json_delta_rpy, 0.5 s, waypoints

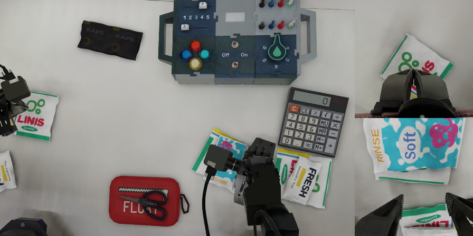R 248 -272 75, 1 -1 -100, 95 -33 2, 52. L 387 344 79, 8 -10 -99, -90 -44 -3, 0. Camera 297 -187 860, 9 13 -99, 4 -99 -13

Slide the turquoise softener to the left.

{"right": {"position": {"x": -5.0, "y": 8.3, "z": -6.8}, "rotation": {"roll": 0.0, "pitch": 0.4, "yaw": 0.0}, "grip": 0.77}, "left": {"position": {"x": -5.0, "y": -2.9, "z": -3.4}, "rotation": {"roll": -3.3, "pitch": 1.0, "yaw": 14.9}}}
